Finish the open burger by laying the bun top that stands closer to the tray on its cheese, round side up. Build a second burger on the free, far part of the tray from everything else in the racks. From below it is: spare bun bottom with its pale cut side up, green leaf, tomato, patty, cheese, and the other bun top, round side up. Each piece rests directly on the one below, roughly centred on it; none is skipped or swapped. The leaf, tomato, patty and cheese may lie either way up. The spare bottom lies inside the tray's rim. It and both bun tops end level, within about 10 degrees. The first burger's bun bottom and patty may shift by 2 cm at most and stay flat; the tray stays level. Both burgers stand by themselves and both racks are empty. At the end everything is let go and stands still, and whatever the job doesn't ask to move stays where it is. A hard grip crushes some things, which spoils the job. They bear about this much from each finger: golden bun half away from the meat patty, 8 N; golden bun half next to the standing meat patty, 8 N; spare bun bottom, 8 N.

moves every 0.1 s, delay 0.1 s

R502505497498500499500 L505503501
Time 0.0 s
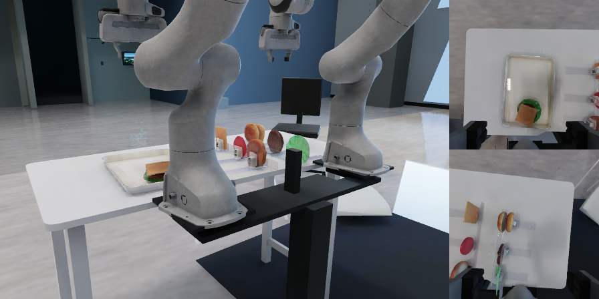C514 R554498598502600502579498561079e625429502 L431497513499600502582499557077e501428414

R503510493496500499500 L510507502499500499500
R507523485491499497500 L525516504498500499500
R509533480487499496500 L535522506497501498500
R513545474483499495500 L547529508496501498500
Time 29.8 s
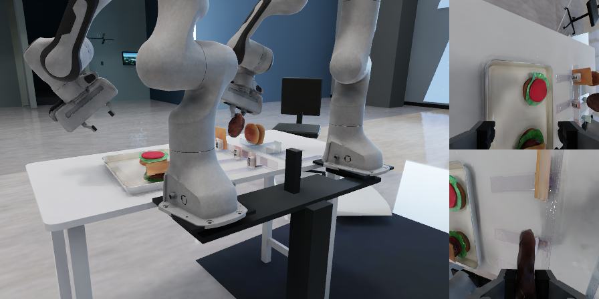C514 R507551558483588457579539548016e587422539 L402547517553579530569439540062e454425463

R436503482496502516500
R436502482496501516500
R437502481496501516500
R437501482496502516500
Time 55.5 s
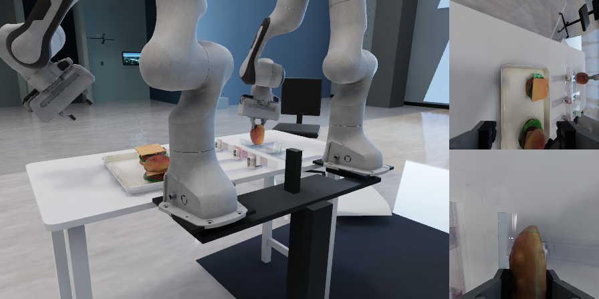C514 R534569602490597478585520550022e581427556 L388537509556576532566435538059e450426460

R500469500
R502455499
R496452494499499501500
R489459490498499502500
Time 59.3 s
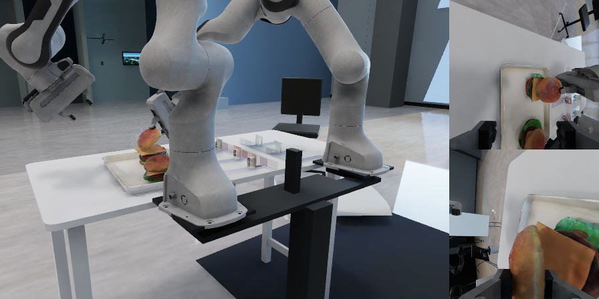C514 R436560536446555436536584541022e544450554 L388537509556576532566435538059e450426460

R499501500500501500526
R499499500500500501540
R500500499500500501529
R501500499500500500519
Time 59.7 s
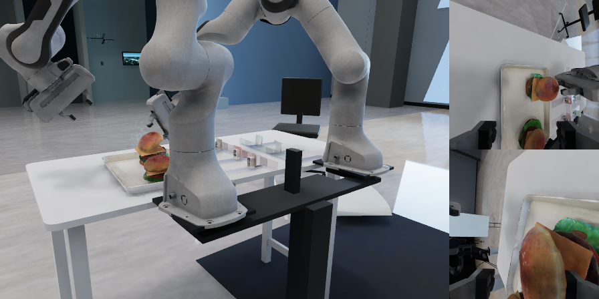C514 R435560536445555437536584541068e543451554 L388537509556576532566435538059e450426460

hold
hold
hold
R503500504
R506501508
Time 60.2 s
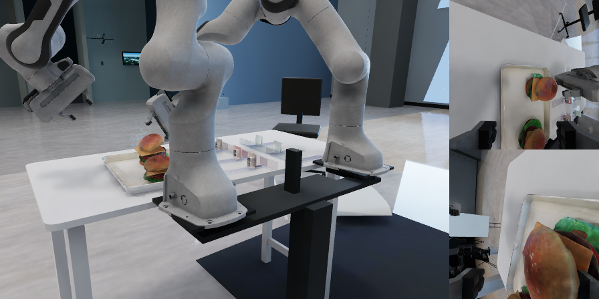C514 R436560536445555437536584541078e544450554 L388537509556576532566435538059e450426460

R512499513
R515496516
R516482517
R515471516501500499500
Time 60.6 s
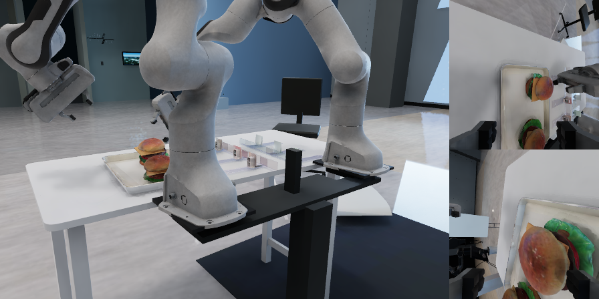C514 R440559542445555437536584541078e547447555 L388537509556576532566435538059e450426460

R520460520507500493500
R525457524513499488500
R522463522514499487500
R517473516511500489500
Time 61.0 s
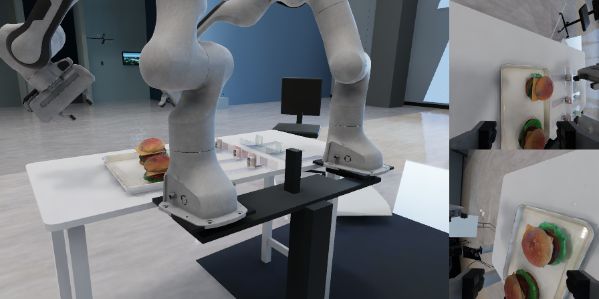C514 R448543551451567444544574551078e557437551 L388537509556576532566435538059e450426460

R511489511507500492500
R508493507505500495500
R504496503
R502499500
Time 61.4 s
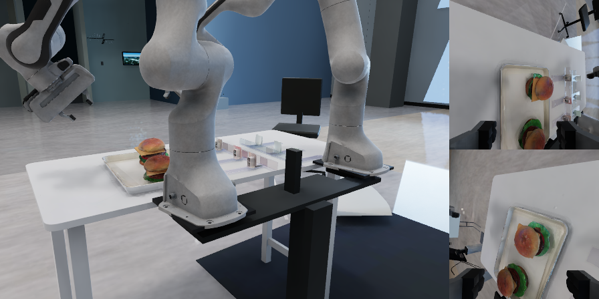C514 R452537556458577452550564558078e563432547 L388537509556576532566435538059e450426460

hold
hold
hold
hold
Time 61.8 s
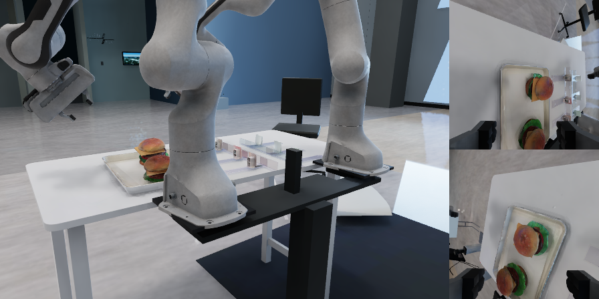C514 R452537555459577452551564558078e564432547 L388537509556576532566435538059e450426460

hold
hold
hold
hold
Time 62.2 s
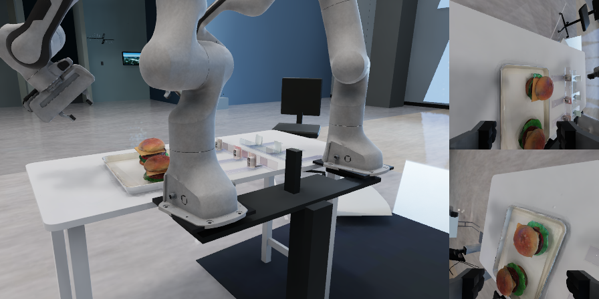C514 R452537555459577452551563558078e564432547 L388537509556576532566435538059e450426460

hold
hold
hold
hold
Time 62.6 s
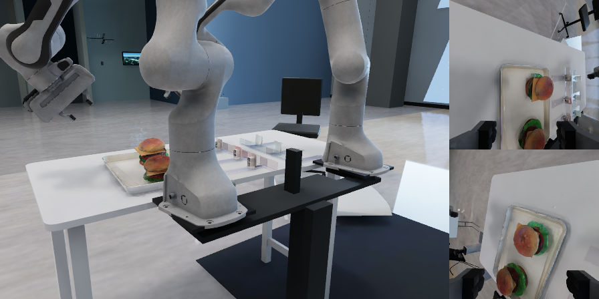C514 R452537555459577452551564558078e564432547 L388537509556576532566435538059e450426460

hold
hold
hold
hold
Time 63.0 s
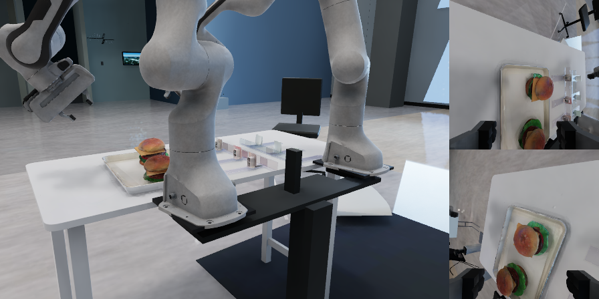C514 R452537555459577452551564558078e564432547 L388537509556576532566435538059e450426460

done
